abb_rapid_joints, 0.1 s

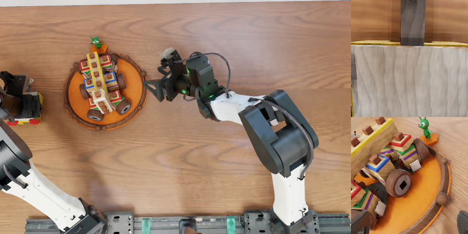R joints 31 124 64 34 -30 8, 421 96 94, 42 83 -37, 77 -54 -34, 75. L joints 36 123 80 -37 9 35, 351 498 18, 24 0 -97, 4 -100 1, 72. Camera 23 33 887, 32 0 -95, -1 -100 0
T_ROB_R: MoveAbsJ [31.4,123.7,64.0,34.4,-30.5,8.1], vmax, fine, tool0;
T_ROB_R: g_MoveTo 74.7;
T_ROB_L: MoveAbsJ [36.4,122.7,80.5,-37.3,9.0,35.0], vmax, fine, tool0;
T_ROB_L: g_MoveTo 72.3;

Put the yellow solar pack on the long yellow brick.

T_ROB_L: MoveAbsJ [36.3,121.2,81.0,-38.7,8.6,35.0], vmax, fine, tool0;
T_ROB_L: g_MoveTo 31.0;
